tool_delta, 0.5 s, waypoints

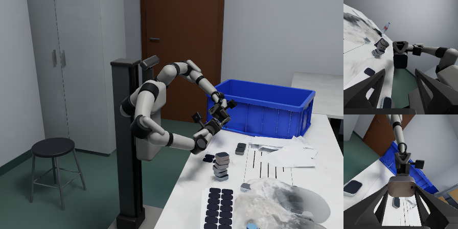R 213 681 1714, 32 0 95, 67 -70 -23, 57. L 241 676 1783, -32 0 -95, -67 -71 22, 71. Base. Camera 871, 0 34 94, 100 0 0

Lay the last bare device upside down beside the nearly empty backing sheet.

R501502500500500500459 L498499513501500500501 B500500500
